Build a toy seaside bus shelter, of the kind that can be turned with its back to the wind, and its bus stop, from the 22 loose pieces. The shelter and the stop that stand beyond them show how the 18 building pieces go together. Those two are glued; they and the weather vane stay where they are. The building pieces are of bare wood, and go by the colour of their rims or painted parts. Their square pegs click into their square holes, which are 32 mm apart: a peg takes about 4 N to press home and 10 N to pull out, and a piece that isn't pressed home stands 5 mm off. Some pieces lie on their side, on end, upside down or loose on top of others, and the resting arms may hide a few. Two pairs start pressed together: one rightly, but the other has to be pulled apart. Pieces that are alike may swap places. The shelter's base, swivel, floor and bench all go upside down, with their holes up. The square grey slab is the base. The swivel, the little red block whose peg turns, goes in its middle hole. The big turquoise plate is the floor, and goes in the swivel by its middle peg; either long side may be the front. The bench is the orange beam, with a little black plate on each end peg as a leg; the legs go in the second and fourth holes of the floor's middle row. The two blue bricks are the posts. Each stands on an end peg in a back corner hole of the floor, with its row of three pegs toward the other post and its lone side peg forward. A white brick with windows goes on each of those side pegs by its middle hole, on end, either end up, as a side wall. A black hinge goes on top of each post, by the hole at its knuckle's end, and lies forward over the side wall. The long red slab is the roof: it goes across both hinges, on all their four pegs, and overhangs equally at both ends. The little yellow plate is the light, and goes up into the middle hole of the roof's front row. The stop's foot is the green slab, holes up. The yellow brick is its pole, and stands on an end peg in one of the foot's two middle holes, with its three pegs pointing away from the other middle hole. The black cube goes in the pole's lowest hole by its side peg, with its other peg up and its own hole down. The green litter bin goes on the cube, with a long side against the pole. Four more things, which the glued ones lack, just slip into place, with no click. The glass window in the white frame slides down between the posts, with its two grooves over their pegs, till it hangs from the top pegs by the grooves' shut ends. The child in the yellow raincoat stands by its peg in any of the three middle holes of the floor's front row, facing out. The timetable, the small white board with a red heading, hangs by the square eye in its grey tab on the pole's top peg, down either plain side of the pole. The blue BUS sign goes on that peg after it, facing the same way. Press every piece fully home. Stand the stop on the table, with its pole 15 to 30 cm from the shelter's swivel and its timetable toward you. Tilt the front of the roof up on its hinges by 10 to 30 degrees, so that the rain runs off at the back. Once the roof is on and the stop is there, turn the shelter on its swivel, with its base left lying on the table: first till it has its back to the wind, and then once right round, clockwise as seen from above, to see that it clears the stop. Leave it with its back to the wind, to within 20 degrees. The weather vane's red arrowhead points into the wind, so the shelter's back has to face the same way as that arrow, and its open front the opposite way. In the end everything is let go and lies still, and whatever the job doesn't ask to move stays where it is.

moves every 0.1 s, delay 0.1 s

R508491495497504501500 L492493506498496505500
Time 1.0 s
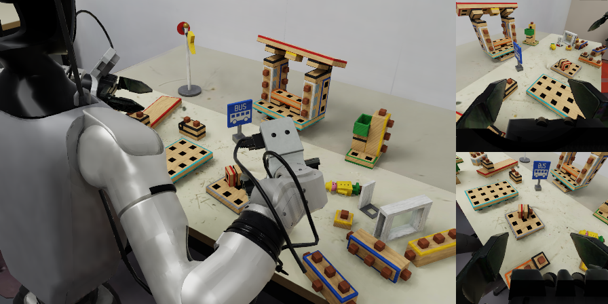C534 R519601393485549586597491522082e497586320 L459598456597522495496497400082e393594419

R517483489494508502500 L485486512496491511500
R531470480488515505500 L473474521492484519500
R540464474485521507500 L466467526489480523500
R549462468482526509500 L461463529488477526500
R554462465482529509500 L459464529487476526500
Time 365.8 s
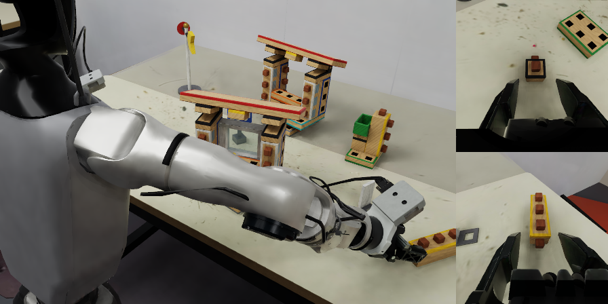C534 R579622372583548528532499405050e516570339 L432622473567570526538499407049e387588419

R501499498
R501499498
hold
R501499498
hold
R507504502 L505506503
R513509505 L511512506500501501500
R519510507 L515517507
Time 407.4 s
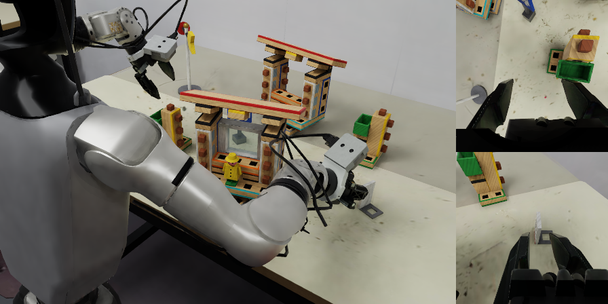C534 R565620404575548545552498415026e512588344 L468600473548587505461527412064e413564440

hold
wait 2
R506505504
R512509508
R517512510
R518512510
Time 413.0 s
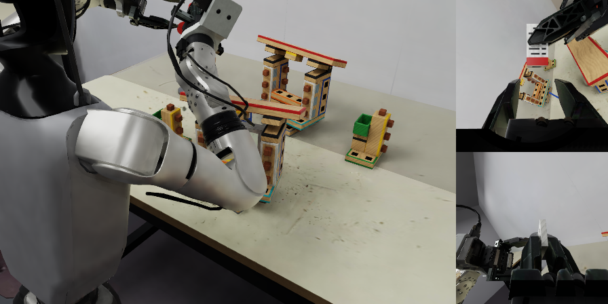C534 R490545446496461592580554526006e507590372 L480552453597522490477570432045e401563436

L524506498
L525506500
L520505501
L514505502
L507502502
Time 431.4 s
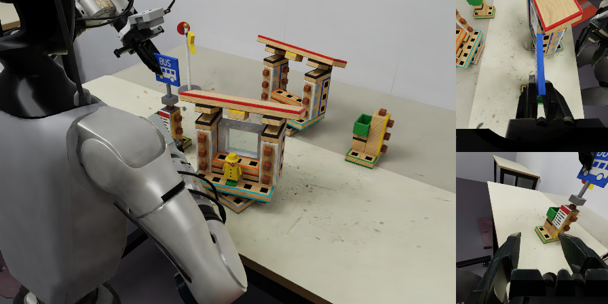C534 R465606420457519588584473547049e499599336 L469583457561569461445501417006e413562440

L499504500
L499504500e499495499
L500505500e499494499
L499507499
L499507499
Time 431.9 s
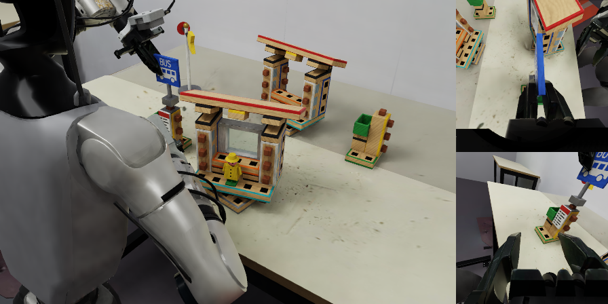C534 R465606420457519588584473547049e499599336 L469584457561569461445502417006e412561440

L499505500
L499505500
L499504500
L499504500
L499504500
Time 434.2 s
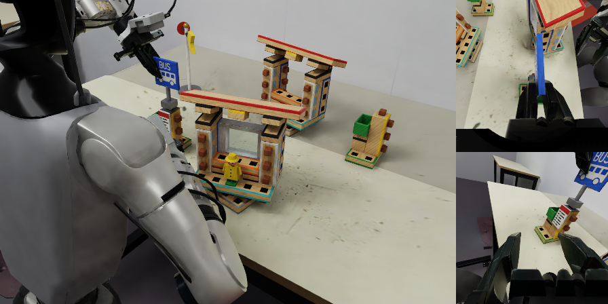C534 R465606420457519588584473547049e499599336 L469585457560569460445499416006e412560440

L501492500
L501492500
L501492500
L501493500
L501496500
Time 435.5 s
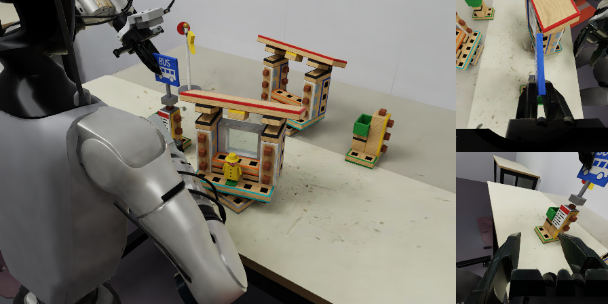C534 R465606420457519588584473547049e499599336 L469583456560569460444501417006e412560440

L499504500
L499505500
L499505500
L499504500
L500505500e500495499
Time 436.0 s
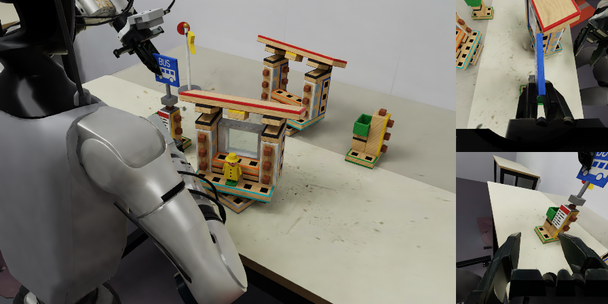C534 R465606420457519588584473547049e499599336 L469583457560569460444500417006e413560440

L500505500e500495499
L500503499
L500504499
L500502500
L500503499
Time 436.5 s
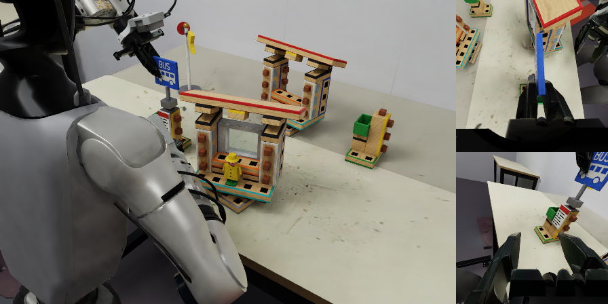C534 R465606420457519588584473547049e499599336 L469585456559570460444500417006e412559440

L500504499
L500503499
L500502500
L500502500
L500502499
L500502499
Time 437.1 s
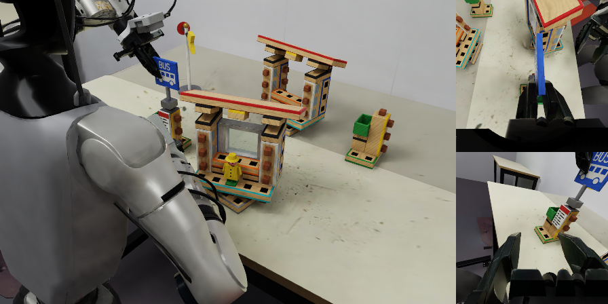C534 R465606420457519588584473547049e499599336 L469585457560569460444501417006e412559440

hold
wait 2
L500502500
L500504500
L500504500
hold
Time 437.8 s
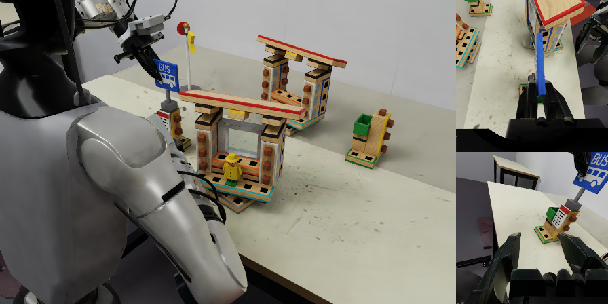C534 R465606420457519588584473547049e499599336 L469586456560569459444500417006e412559440

hold
hold
L500501500500500501514
L500501500500500501513
L500501500500500501510
hold
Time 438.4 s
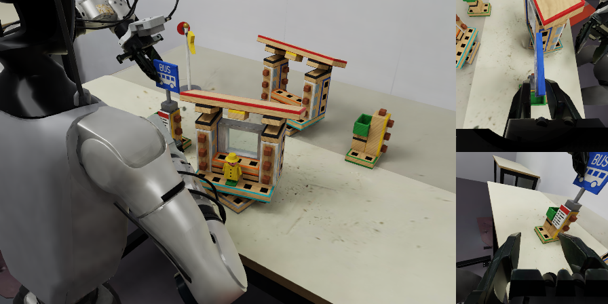C534 R465606420457519588584473547049e499599336 L469587456559569459443500418017e412560440

hold
hold
R502495492495496497500 L493492505
R505489484489492495500 L487485508
R512481473483486491500 L481478511501497499500
R517477467479482489500 L479476512501495498500
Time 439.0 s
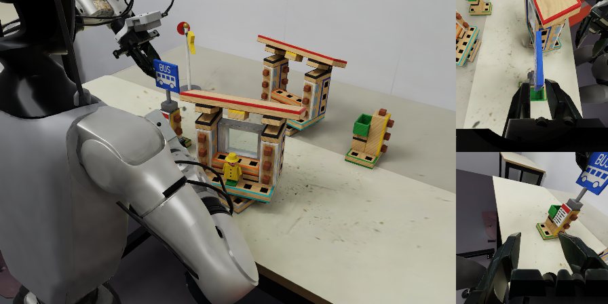C534 R467604416452528583579473555049e503593336 L466584458559569459444499417018e411558439

R523472468476481486500 L476476507500484495521
R527467473474482484500 L474477502500474493521
R529463489473488481500 L476479495499472494521
R531462502473495479500 L483482491498475495512
R532464519471504477487 L487487493498480497506
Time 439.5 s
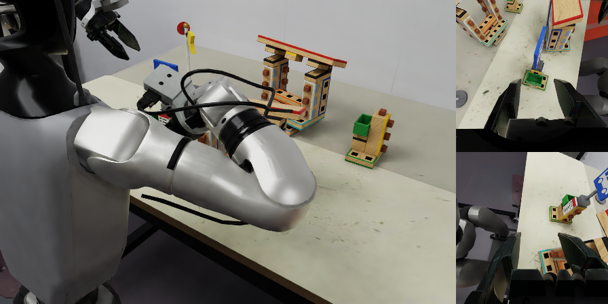C534 R477588407448567553550475583049e517568345 L453574462573566483475503403045e397553433

R536469529468511476487 L488490494498484499500
R542472542470516475477 L495495496498492499500
R549475548474520475483 L499496498499497499500
R554481546480516478479 L502498499
R559484542486512480486 L501498499
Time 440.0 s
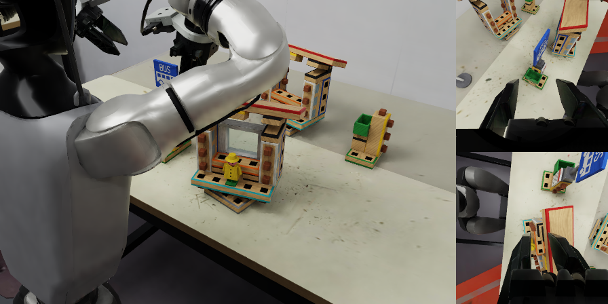C534 R488573422483597520548490587018e511541374 L449572460576565495492501400049e390551427

R565492530493504485486 L501498499
R566496521498497489492 L501498500
R567507510504491494500
R564512504508486495500
R556515501511487497500
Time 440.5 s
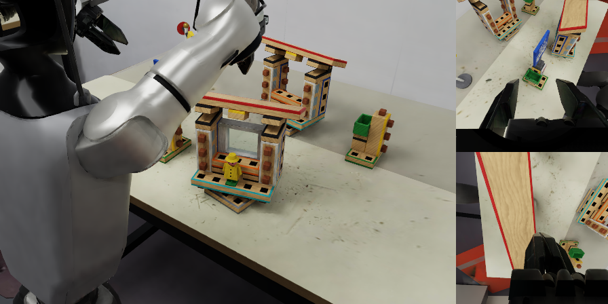C534 R513575431501600509543492590000e503538383 L449571460576565495492502400049e390551427

R545514502513488496500
R530510504512492498500
R520508505510496498500
R511500505507499499500
R507494504505501499500
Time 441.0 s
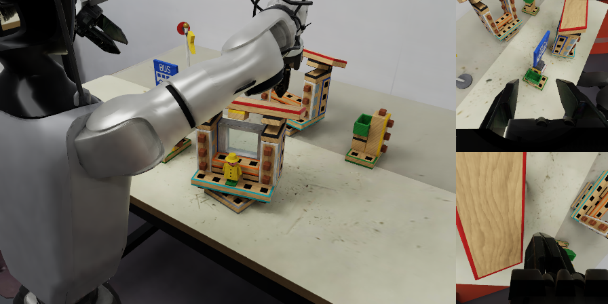C534 R527586431500598519528482594000e510546379 L449571460576565495492502400049e390551427

R505491503504502499500
R506491503504503499500
R505491503503503499500
R506491502503503499500
R504492502503502499500
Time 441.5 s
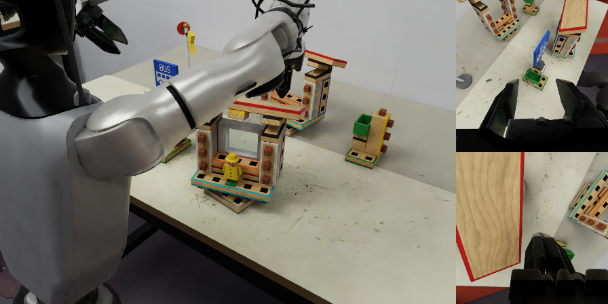C534 R528586431500598521528480594000e510546379 L449571460576565495492502400049e390551427

R502494502
R501496501
hold
hold
hold
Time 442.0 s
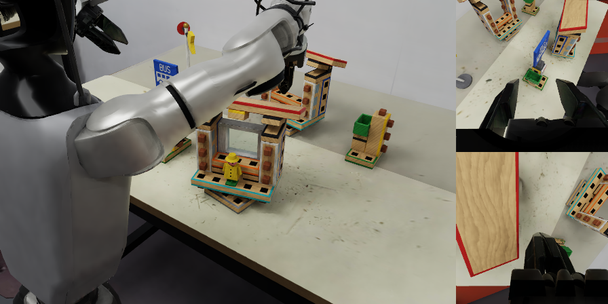C534 R529584431501597523529478593000e510545378 L449571460576565495492502400049e390551427

hold
R500507498
R499514495
R498517492
R497519490
R496513490
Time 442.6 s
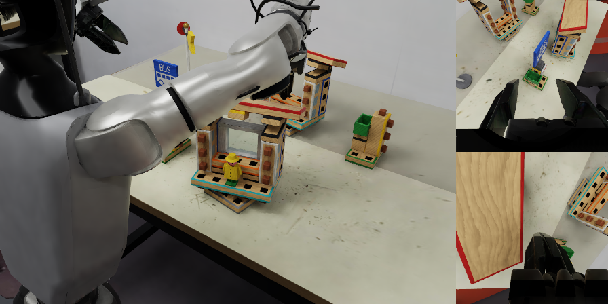C534 R529587430502597524529477593000e512545375 L449571460576565495492502400049e390551427

R497508489
R500505485
R503503482498499500500
R503503477497499499500
R502503473497499499500
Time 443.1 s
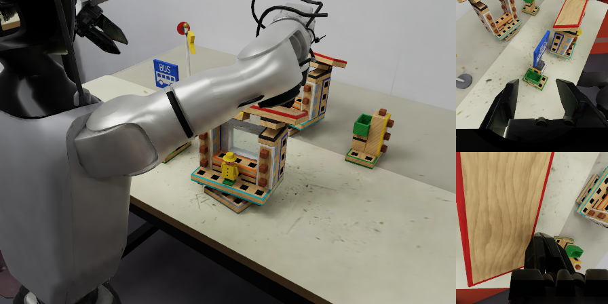C534 R530589423502597523530478593000e514545368 L449571460576565495492502400049e390551427

R497503467497499500500
R492504464496498501500
R483504463496497501500
R476504463495497501500
R467504466495497501500e495496469
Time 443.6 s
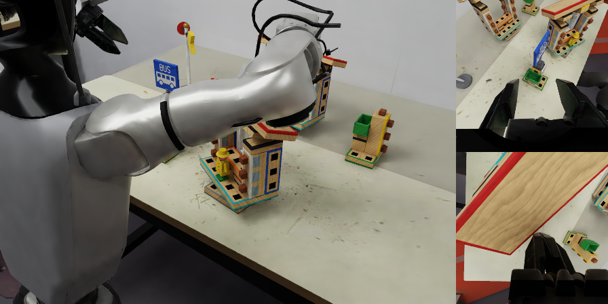C534 R528589408502598520531480593000e516543354 L449571460576565495492502400049e390551427

R462505469495497502500
R459507475496499503500
R456509478496499504500
R455506487497499504500
R455505493497499504500
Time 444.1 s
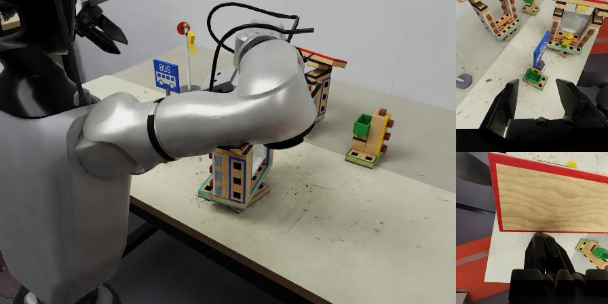C534 R515588397500598518530483594000e513542343 L449571460576565495492502400049e390551427

R456504502498499504500
R456504508498499504500
R460504516499501504500
R464503522500502504500
R471502529501502504500
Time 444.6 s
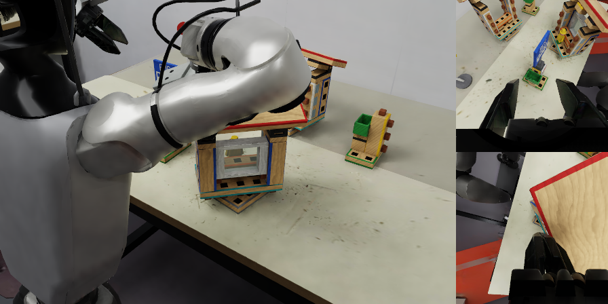C534 R495589400496598518528484595000e513537351 L449571460576565495492502400049e390551427

R476501534502502504500
R483501538502502503500
R488500540502502502500e494508537
R497500542503502502500e495511532
R504499544504502501500
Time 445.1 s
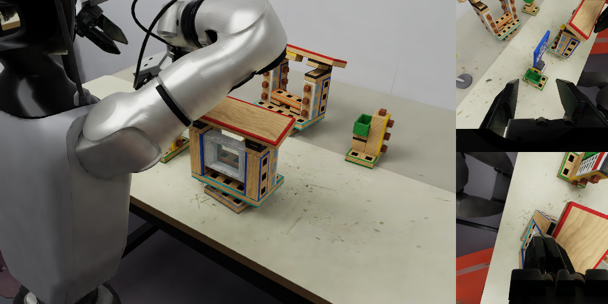C534 R484590416493598519528484595000e509535371 L449571460576565495492502400049e390551427

R513497544504501500500
R520500541503501499500
R527501536502501498500
R531501531
R532501524501501498500
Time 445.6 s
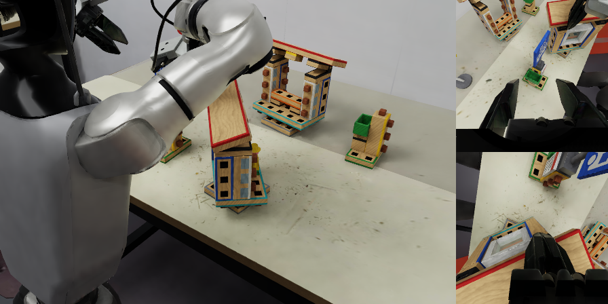C534 R491589434494597523529479593000e506539380 L449571460576565495492502400049e390551427

R532501520
R531502514501500498500
R531502510
R529502505500500498500
R526502502
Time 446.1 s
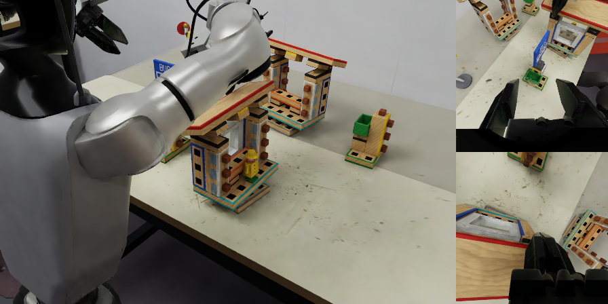C534 R504589441496597526530477593000e506543383 L449571460576565495492502400049e390551427

R522502499499500498500
R520503498
R518503496
R516503495
R512503495
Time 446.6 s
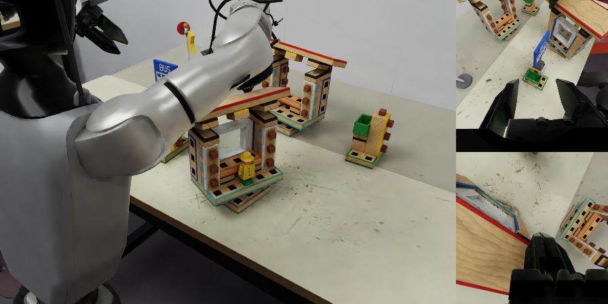C534 R513589441498597526529476593000e507545383 L449571460576565495492502400049e390551427

R509503496499500499500
R506503497
R504504497
R502503498
R502503498
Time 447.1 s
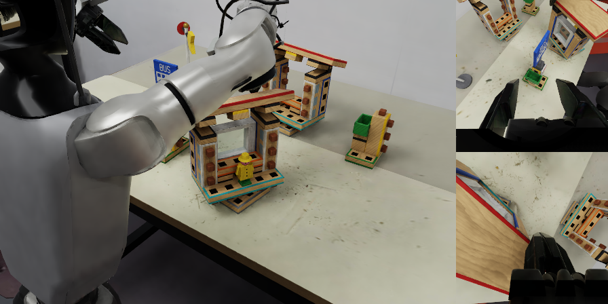C534 R515589440499597526529475593000e508546382 L449571460576565495492502400049e390551427

R501504498
R501504498
R501503498
R501502499
hold
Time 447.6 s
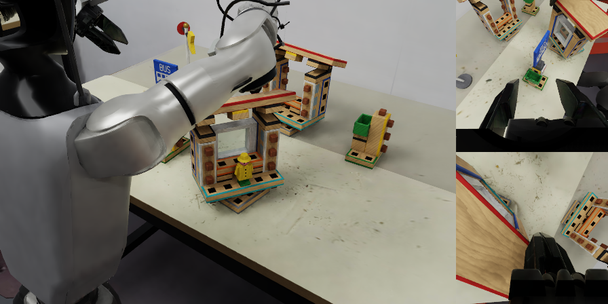C534 R516589440499597525529476593000e508546382 L449571460576565495492502400049e390551427

hold
hold
hold
R503500498
R506500496
R512500492
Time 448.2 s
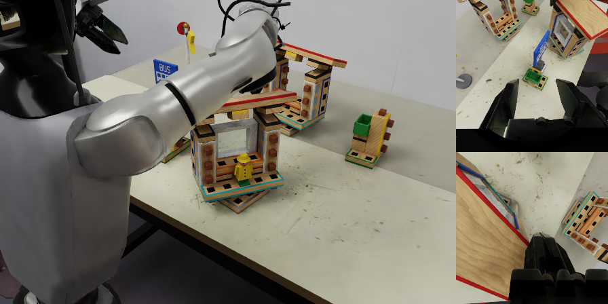C534 R516589439499597525529476593000e508546382 L449571460576565495492502400049e390551427

R516500489499501499500
R519500484
R521500481499500498500
R520501474498500499500
R518502470497499499500
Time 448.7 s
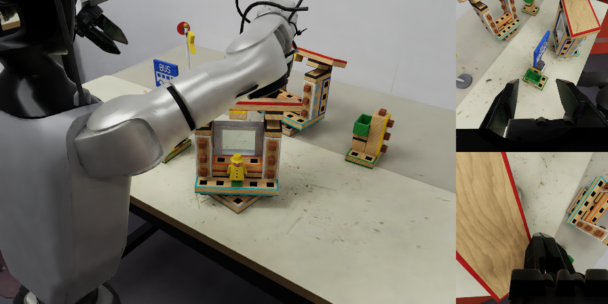C534 R524589434501597525530476592000e511546378 L449571460576565495492502400049e390551427

R513502464497499499500
R509502462497498499500
R500501461497498500500
R494500462498497500500
R484500463497497500500
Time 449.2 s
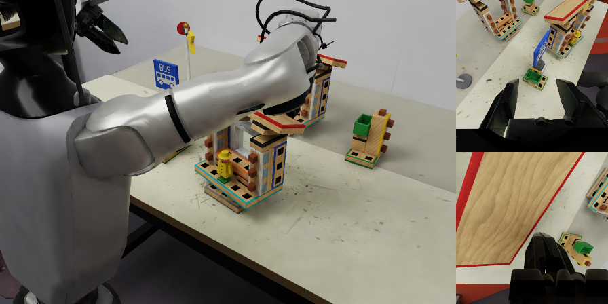C534 R531589415502598520531480593000e515544362 L449571460576565495492502400049e390551427

R477502464497497500500
R469502468497497501500
R465503469497498502500
R462502476497498502500
R459503480497498502500
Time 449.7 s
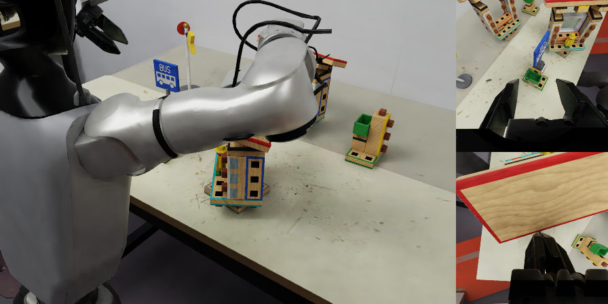C534 R521589400501598518530483594000e515543347 L449571460576565495492502400049e390551427

R457502487498499503500
R456502492499499503500
R456502500499499503500
R457502505499499503500
R459501513500500504500
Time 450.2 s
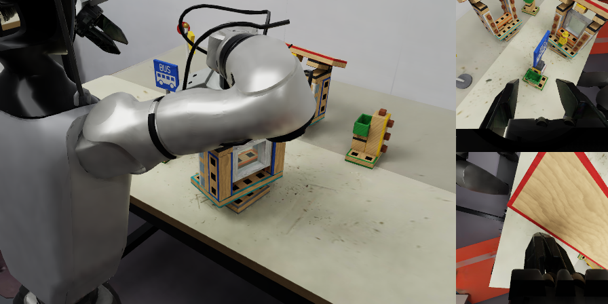C534 R503589397497599516529485595000e513541346 L449571460576565495492502400049e390551427

R463501518501502504500
R468500526502502504500
R473499531503502503500
R480499536503502502500e495502540
R485499537503502502500e494506537
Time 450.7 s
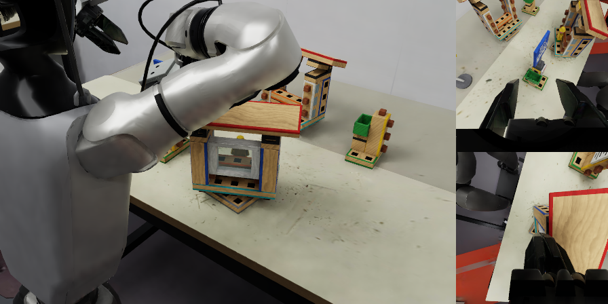C534 R487590407493598517527485595000e511536362 L449571460576565495492502400049e390551427

R493497541504503502500
R499495544506502500500
R507496544505502500500
R514498542504501499500
R522498540504501499500
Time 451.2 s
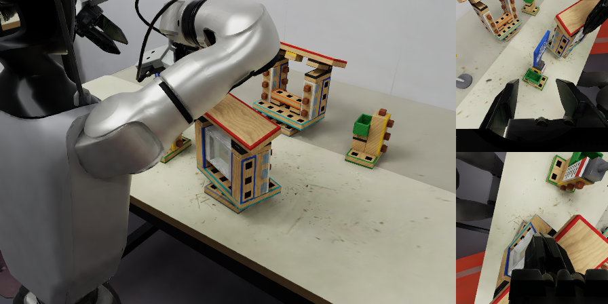C534 R485590424492598520529483594000e508538376 L449571460576565495492502400049e390551427

R527498536504501498500
R531498531503501498500
R532498526502501498500
R533498520502501498500
R533498515502500497500
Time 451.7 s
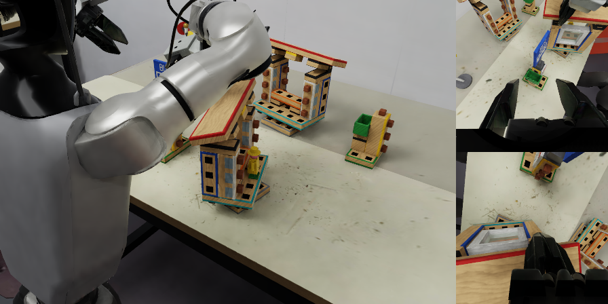C534 R496590438494597524530479593000e506542382 L449571460576565495492502400049e390551427

R531498510501500497500
R529498507
R527498503
R526499500501500498500
R522499497
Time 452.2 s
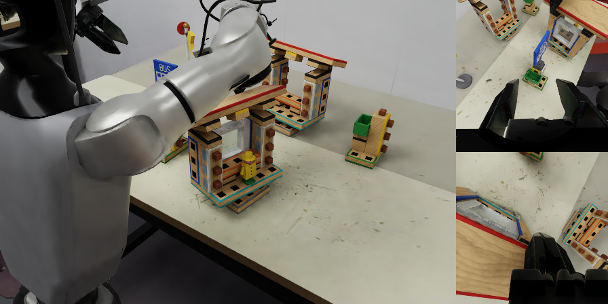C534 R509590441497597524529478593000e507545384 L449571460576565495492502400049e390551427

R520498495
R516499495500501499500
R514499495
R511499496
R509499496
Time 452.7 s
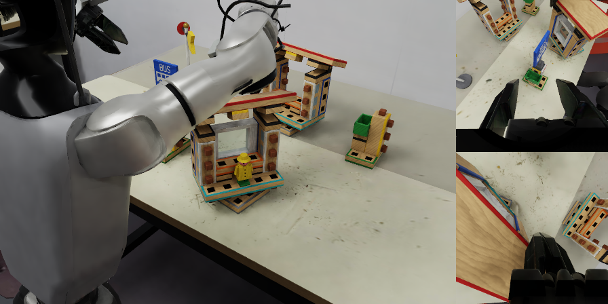C534 R516590439498597525529477593000e508547382 L449571460576565495492502400049e390551427

R505499497
R503500498
hold
hold
hold
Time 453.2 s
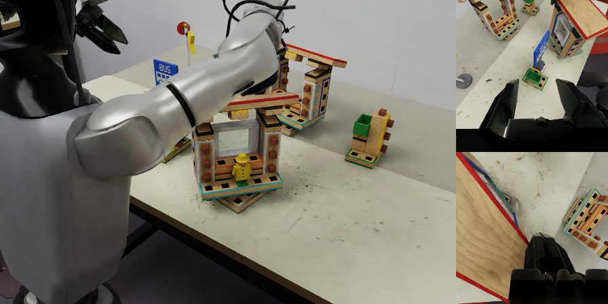C534 R518590439499597525530477593000e509547382 L449571460576565495492502400049e390551427

R499490507500500499500
R496480514
R497473509497497494514
R498471499495494489509
R498475484489489482540
R496479476486486478540
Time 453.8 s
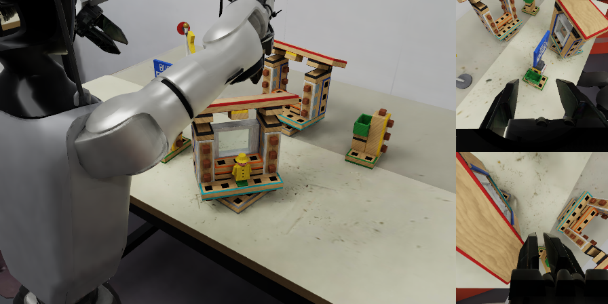C534 R516581440506598520522479595016e503544386 L449571460576565495492502400049e390551427

R496485475486487480527
R498489479488490483508
R500495488493495490500
R501497495497498496500e495491497
R502499498e496494499
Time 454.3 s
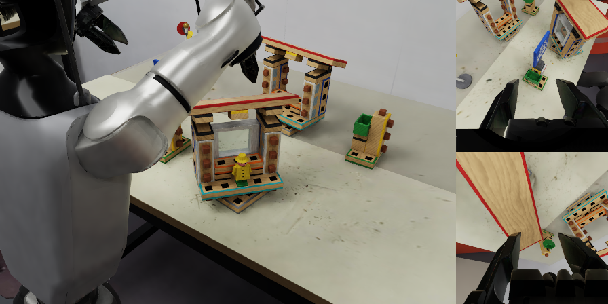C534 R514576433526596507502492600049e502537383 L449571460576565495492502400049e390551427

hold
hold
hold
hold
hold
hold
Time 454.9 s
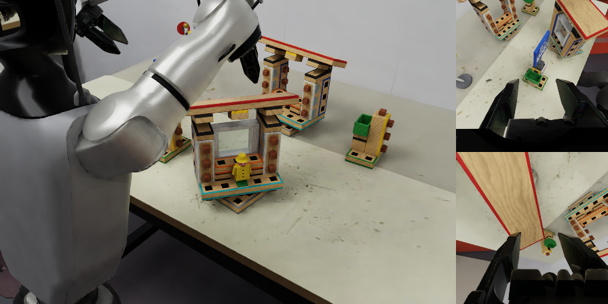C534 R515576432527596506502493600049e501536383 L449571460576565495492502400049e390551427

hold
hold
hold
hold
hold
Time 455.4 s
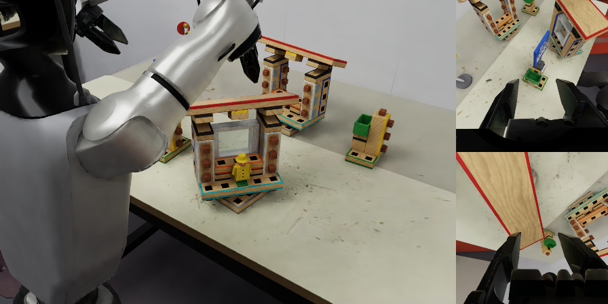C534 R515575432527596506503493600049e501535383 L449571460576565495492502400049e390551427

hold
hold
hold
hold
hold
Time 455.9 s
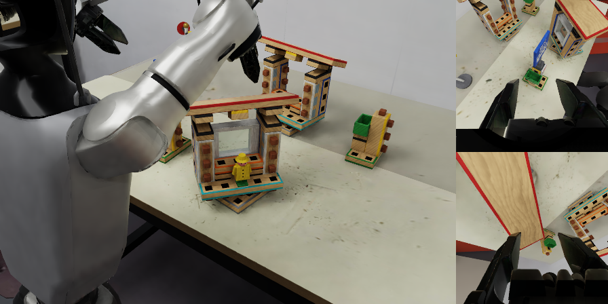C534 R515575432527596506503493600049e501535383 L449571460576565495492502400049e390551427

hold
hold
hold
hold
hold
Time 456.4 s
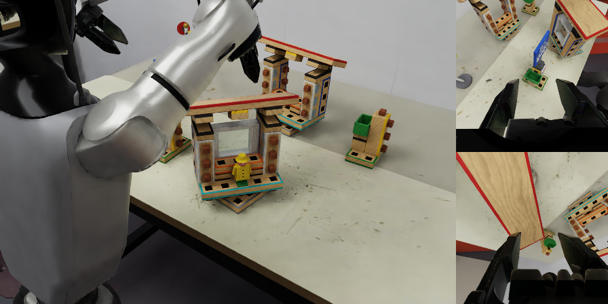C534 R515575432527596506503493600049e501535383 L449571460576565495492502400049e390551427

done
